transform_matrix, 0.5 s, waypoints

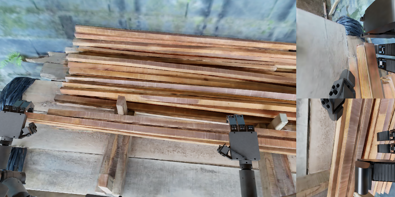R 417 -249 163, 36 5 -93, -85 43 -30, 99, tips -59 -40 149, -90 -152 147, -67 -173 144, -6 -90 63. L 425 651 118, 34 0 -94, 85 43 31, 41, tips -57 85 127, -63 132 123, -40 156 128, -11 105 32. Camera 48 53 1041, 51 6 -86, 12 -99 0
right matrix: -0.385 -0.850 0.358 0.417 -0.901 0.430 0.052 -0.249 -0.198 -0.303 -0.932 0.163; gripper: 0.099; thumb: -0.059 -0.040 0.149; index: -0.090 -0.152 0.147; middle: -0.067 -0.173 0.144; ring: -0.006 -0.090 0.063
left matrix: -0.401 0.849 0.345 0.425 0.904 0.427 -0.001 0.651 -0.148 0.311 -0.939 0.118; gripper: 0.041; thumb: -0.057 0.085 0.127; index: -0.063 0.132 0.123; middle: -0.040 0.156 0.128; ring: -0.011 0.105 0.032

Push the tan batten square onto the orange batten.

right matrix: -0.372 -0.810 0.454 0.416 -0.906 0.423 0.012 -0.249 -0.202 -0.406 -0.891 0.144; gripper: 0.102; index: -0.090 -0.151 0.147; ring: -0.006 -0.090 0.064
left matrix: -0.400 0.849 0.345 0.425 0.905 0.426 0.000 0.651 -0.147 0.313 -0.938 0.118; gripper: 0.042
